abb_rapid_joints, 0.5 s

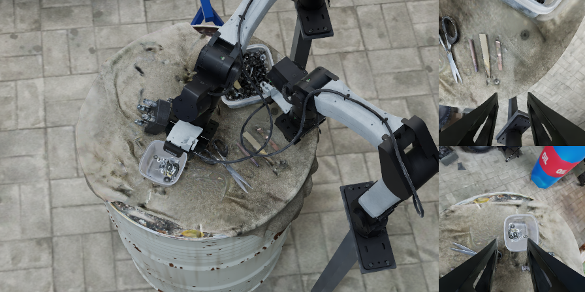R joints 48 130 120 -46 4 -13, 399 109 141, 43 38 -82, 82 -55 18, 48. L joints -59 84 61 -63 0 0, 132 88 98, 3 -6 -100, -86 -51 1, 48. Camera 409 686 1533, -6 -38 -92, -99 16 0
T_ROB_R: MoveAbsJ [47.5,129.8,120.2,-45.7,3.6,-12.7], vmax, fine, tool0;
T_ROB_R: g_MoveTo 48.2;
T_ROB_L: MoveAbsJ [-59.4,84.0,60.8,-62.6,0.3,0.3], vmax, fine, tool0;
T_ROB_L: g_MoveTo 48.1;

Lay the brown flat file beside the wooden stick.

T_ROB_R: MoveAbsJ [47.5,130.1,120.3,-45.7,3.6,-12.7], vmax, fine, tool0;
T_ROB_R: g_MoveTo 49.5;
T_ROB_L: g_MoveTo 48.9;
